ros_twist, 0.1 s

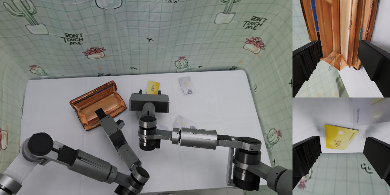R 543 -21 33, 64 -7 -77, 11 99 0, 70. L 433 171 68, 74 49 -46, -42 -20 -89, 60. Camera 190 14 832, 39 -2 -92, -5 -100 0

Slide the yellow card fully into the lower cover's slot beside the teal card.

right_twist: {linear: {x: -0.005, y: 0.000, z: -0.011}, angular: {x: 0.00, y: 0.00, z: 0.00}}
right_gripper: {position: 0.070}
left_twist: {linear: {x: 0.000, y: 0.000, z: 0.000}, angular: {x: 0.00, y: 0.00, z: 0.00}}
left_gripper: {position: 0.060}
